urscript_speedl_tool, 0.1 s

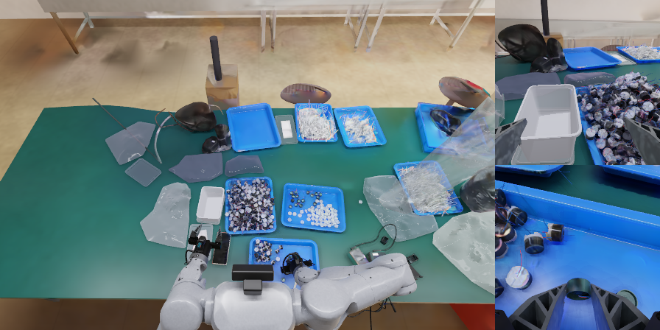R 185 1332 360, -14 78 61, 97 0 22, 18. L -183 1181 457, 17 26 95, 99 -2 -17, 83. Camera 1368, -1 83 56, 100 1 0

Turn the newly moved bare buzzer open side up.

speedl(in_tool([0.031, 0.091, -0.001, -0.15, -1.45, 0.32]), a=5) # right
rq_move(221) # right
speedl(in_tool([0.000, 0.000, 0.000, 0.00, 0.00, 0.00]), a=5) # left
rq_move(0) # left
